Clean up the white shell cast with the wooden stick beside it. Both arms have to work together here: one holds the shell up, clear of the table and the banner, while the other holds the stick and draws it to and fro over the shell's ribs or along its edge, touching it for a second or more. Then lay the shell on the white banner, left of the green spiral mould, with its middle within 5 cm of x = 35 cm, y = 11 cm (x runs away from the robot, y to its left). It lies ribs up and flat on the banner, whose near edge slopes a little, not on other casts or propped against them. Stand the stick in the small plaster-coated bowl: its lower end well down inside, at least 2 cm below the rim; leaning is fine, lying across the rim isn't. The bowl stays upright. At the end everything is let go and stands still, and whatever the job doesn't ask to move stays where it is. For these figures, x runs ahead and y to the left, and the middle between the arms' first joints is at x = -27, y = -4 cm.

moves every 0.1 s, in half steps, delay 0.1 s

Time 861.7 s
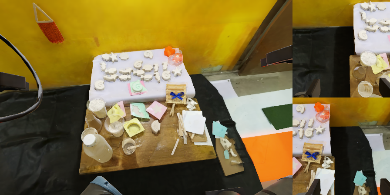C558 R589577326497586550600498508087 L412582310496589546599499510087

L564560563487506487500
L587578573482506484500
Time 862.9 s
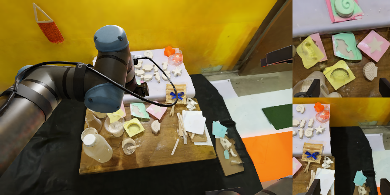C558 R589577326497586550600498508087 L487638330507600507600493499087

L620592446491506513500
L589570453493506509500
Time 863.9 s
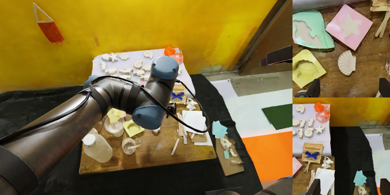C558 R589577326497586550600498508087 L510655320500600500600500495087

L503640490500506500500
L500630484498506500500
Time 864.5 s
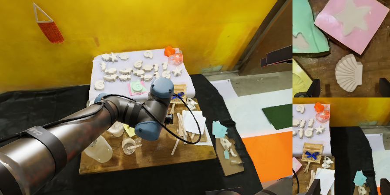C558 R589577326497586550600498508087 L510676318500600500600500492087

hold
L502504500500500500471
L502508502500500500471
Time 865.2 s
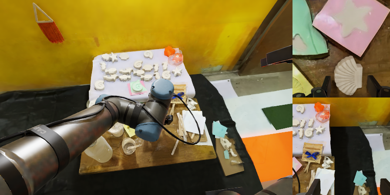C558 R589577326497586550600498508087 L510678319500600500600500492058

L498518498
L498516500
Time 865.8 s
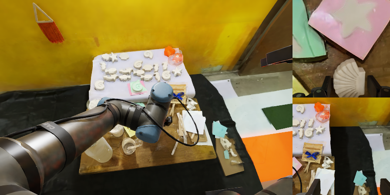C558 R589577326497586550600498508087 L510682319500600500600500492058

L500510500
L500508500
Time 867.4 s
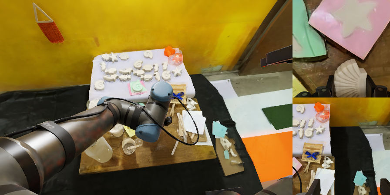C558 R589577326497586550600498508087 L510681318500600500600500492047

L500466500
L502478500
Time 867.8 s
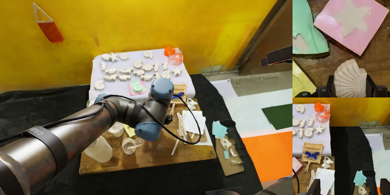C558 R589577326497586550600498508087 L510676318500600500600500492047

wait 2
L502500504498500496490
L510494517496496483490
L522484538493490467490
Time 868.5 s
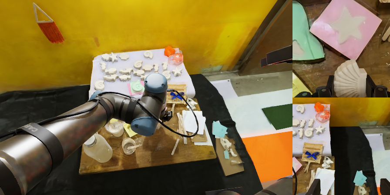C558 R589577326497586550600498508087 L514673324517599498599483497047

L524432597499484436490
L514418602503484436490
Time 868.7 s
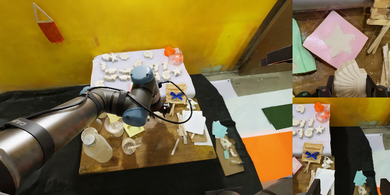C558 R589577326497586550600498508087 L516668332536593498593464502047

L502416599506484442490
L493422584507488452490
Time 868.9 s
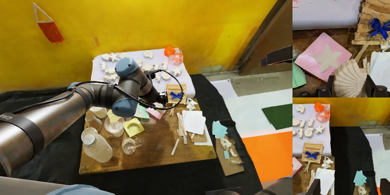C558 R589577326497586550600498508087 L517662339550587501587450505047

L492448556507492471490
L496476524503498486490
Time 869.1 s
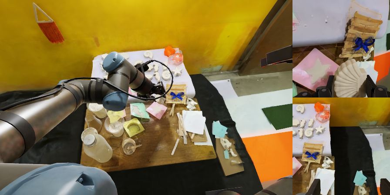C558 R589577326497586550600498508087 L516655346561579505579439507047

L499496506
hold
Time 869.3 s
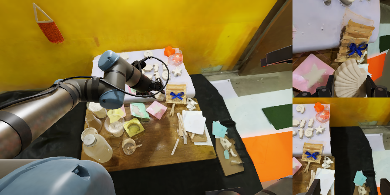C558 R589577326497586550600498508087 L516653348564577506576436507047

hold
hold
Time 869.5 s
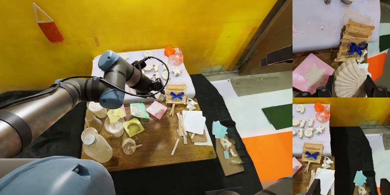C558 R589577326497586550600498508087 L516653348564577506576436507047

R496504502
R481520506498502504500
R458542514493504507500
R434566517489506511500
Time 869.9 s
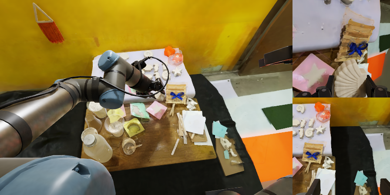C558 R588579327497587550600500508087 L516653348564577506576436507047

R414588519485508513500
R396608513482510514500
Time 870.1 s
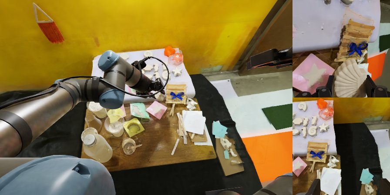C558 R582585328494588547600503506087 L516653348564577506576436507047

R383624504480514516500
R374636491478516514500
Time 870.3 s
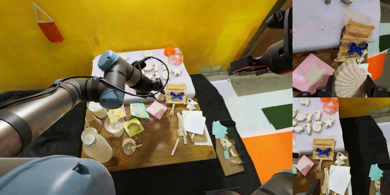C558 R572595330492590542600508502087 L516653348564577506576436507047

R372646477474518513500
R373654461473518511500
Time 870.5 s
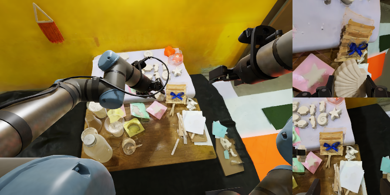C558 R561607329490593536599513496087 L516653348564577506576436507047

R379658441473520509500
R389656426473520505500
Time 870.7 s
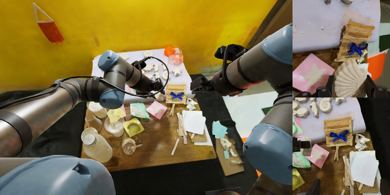C558 R550621325488595529598516489087 L516653348564577506576436507047

R402652414474522501500
R419648403474522497500
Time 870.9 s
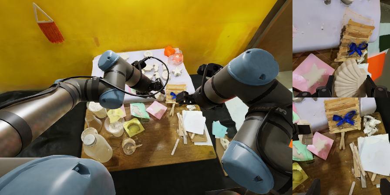C558 R540635318488597521597516481087 L516653348564577506576436507047

R436640397476522496500
R454626399479522494500
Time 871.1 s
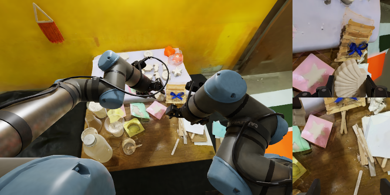C558 R533648309490598514595513473087 L516653348564577506576436507047

R470612404481520492500
R485596412485518490500
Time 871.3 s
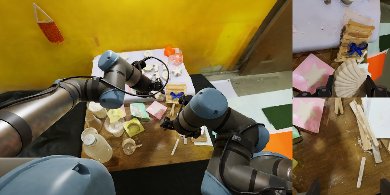C558 R529660300493599508594509466087 L516653348564577506576436507047

R494582421487516491500
R501564436491514493500
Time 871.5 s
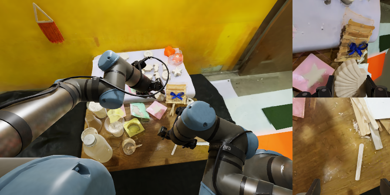C558 R528670291497600503591504459087 L516653348564577506576436507047

R503546452493510493500
R503528472496504496500
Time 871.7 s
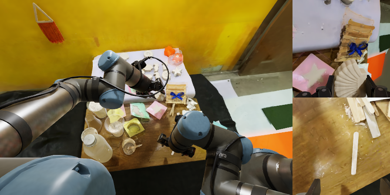C558 R528674287499600501590502456087 L516653348564577506576436507047

R501512486
R500504496
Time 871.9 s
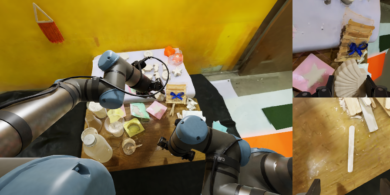C558 R528676285500600500589500455087 L516653348564577506576436507047

hold
hold
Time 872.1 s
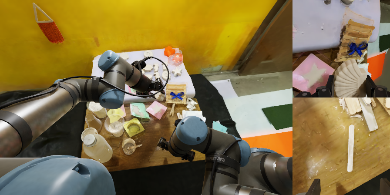C558 R528676285500600500589500455087 L516653348564577506576436507047

hold
R502508498500502500460
R502512498500504500460
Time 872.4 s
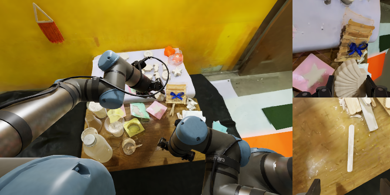C558 R528676284500600500589500455086 L516653348564577506576436507047

R502512500500504500460
R502510500500504500460
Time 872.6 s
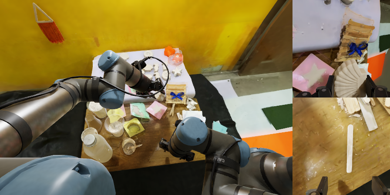C558 R528677284500600500589500454060 L516653348564577506576436507047

R502510500500504500470
R504512500500504500478
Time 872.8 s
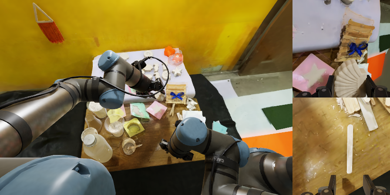C558 R528678284500600500588500453036 L516653348564577506576436507047

R502512500500502500494
R502510500
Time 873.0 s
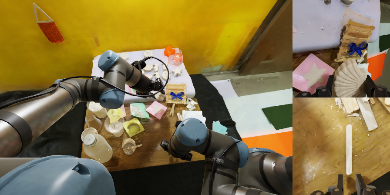C558 R529679284500600500588500452022 L516653348564577506576436507047

R500510500
R500508500
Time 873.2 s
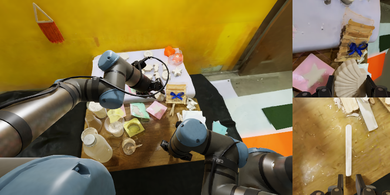C558 R529680284500600500588500452022 L516653348564577506576436507047

R500508500
R500506500
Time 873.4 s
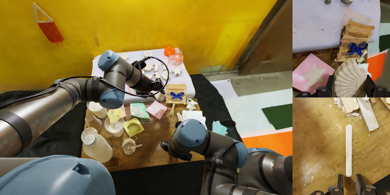C558 R529681284500600500588500452022 L516653348564577506576436507047

R500506500
R500506500
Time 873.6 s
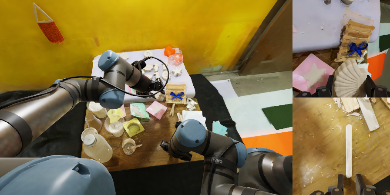C558 R529681284500600500588500452022 L516653348564577506576436507047

R500506500
R500506500
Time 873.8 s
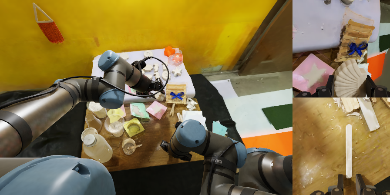C558 R529682284500600500588500452022 L516653348564577506576436507047

R500506500
R500506500
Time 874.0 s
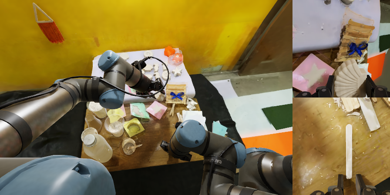C558 R529682284500600500588500452022 L516653348564577506576436507047

R500506500
R500506500
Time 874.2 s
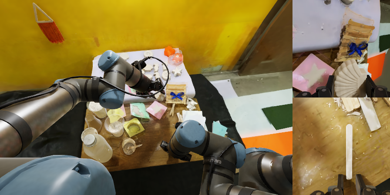C558 R529683284500600500588500452022 L516653348564577506576436507047

R500504500
R500504500
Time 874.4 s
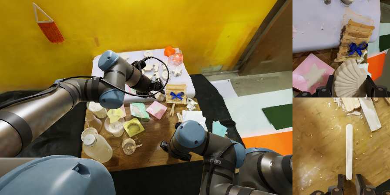C558 R529683284500600500588500452022 L516653348564577506576436507047

hold
hold
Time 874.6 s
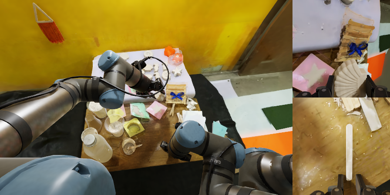C558 R529684284500600500588500452022 L516653348564577506576436507047

hold
hold
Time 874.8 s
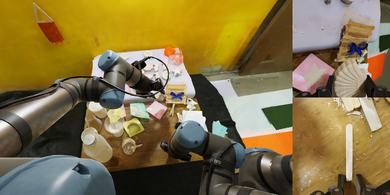C558 R529684284500600500588500452022 L516653348564577506576436507047

hold
hold
R500502500
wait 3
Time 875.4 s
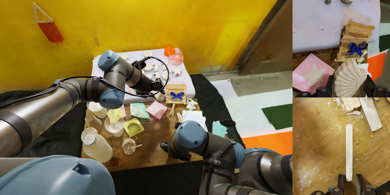C558 R529684284500600500588500452022 L516653348564577506576436507047

hold
R500500500500500500486
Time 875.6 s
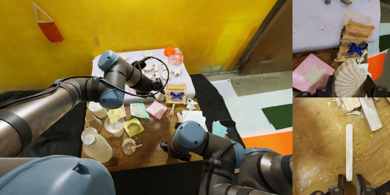C558 R529684284500600500588500452022 L516653348564577506576436507047

R500500500500500500486
R500500500500500500487
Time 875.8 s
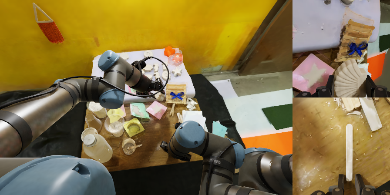C558 R529684284500600500588500452014 L516653348564577506576436507047

hold
hold
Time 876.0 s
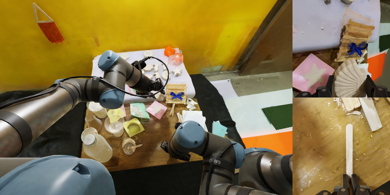C558 R529684284500600500588500452008 L516653348564577506576436507047

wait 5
R500496500
R500492500
R498480500
R498472500
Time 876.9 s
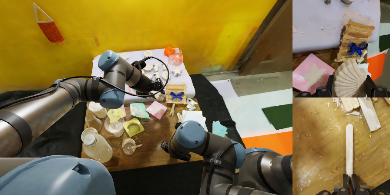C558 R529683284500600500588500452008 L516653348564577506576436507047

R498464502
R498472502
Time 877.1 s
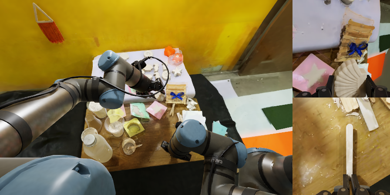C558 R529680284500600500588500452008 L516653348564577506576436507047

R498482502
R498494500
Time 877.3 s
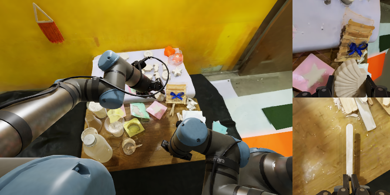C558 R529678284500600500588500452008 L516653348564577506576436507047

hold
hold
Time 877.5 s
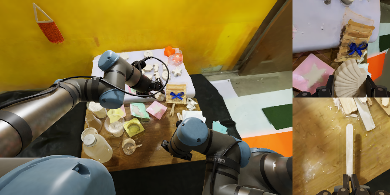C558 R529678284500600500588500452008 L516653348564577506576436507047

hold
R494498501498500504500
R482492502493496513500
R463482508487492529500
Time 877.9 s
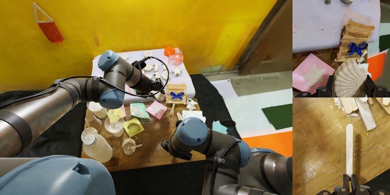C558 R528677284498600498588501452008 L516653348564577506576436507047

R446468517483486545500
R434450531484484557500
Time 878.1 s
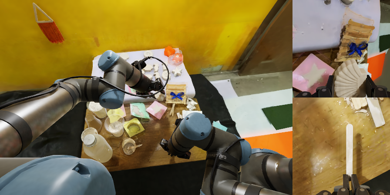C558 R524676285489599494589507455008 L516653348564577506576436507047

R433430549491480565500
R441414564503478573500
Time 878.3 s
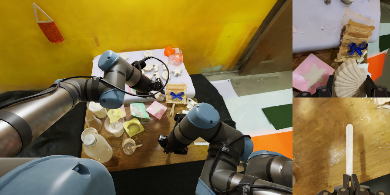C558 R517669289467594488588526460008 L516653348564577506576436507047

R456402574515476574500
R474398576523478569500
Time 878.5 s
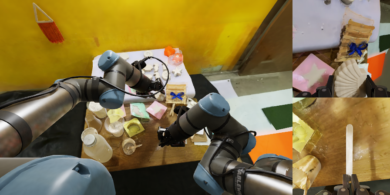C558 R513663294452587487584542465008 L516653348564577506576436507047

R491404571526482559500
R502422557526486545500
